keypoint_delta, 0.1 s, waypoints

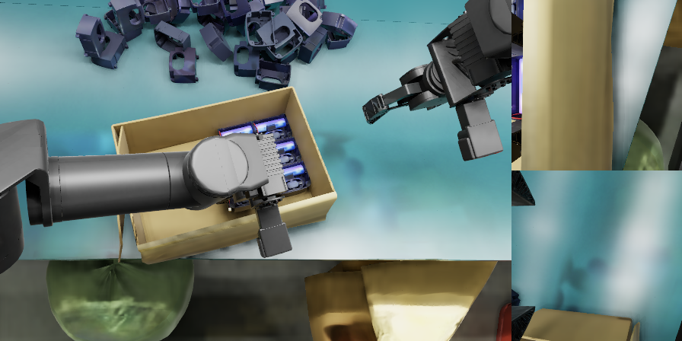R 293 659 390, -6 98 20, -96 0 -29, 107. L 42 810 292, -6 98 20, -96 0 -30, 75. Camera 850, 7 92 38, 100 -8 0

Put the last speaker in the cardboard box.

R499499499506500504498502500 L500512502532499508466500486
